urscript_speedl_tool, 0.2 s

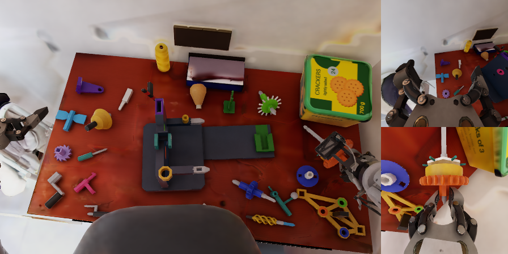R 439 784 206, 9 88 47, 69 -40 60, 23. L -372 558 284, 24 27 93, 97 3 -26, 121. Camera 852, 0 93 37, 100 0 0

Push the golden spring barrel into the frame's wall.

speedl(in_tool([0.070, -0.014, -0.109, 0.25, 0.04, -0.03]), a=5) # right
rq_move(255) # right
speedl(in_tool([0.000, 0.000, 0.000, 0.00, 0.00, 0.00]), a=5) # left
rq_move(0) # left
